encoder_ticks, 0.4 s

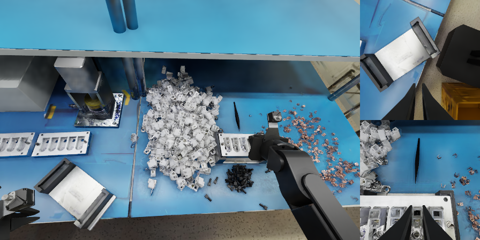R joints -44 34 41 -59 -51 -13 43, 634 -361 72, 67 -3 -74, -5 -100 0, 14. L joints 56 -47 -65 88 67 -34 -68, 452 205 133, 11 -32 -94, -94 -34 0, 9. Camera 432 -68 553, 50 -10 -86, -7 -99 8
1551,2434,2519,1373,1471,1895,2532,14,2684,1511,1308,3050,2805,1664,1276,9

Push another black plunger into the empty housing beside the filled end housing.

1547,2438,2518,1368,1467,1894,2546,9,2684,1511,1308,3050,2805,1664,1276,9
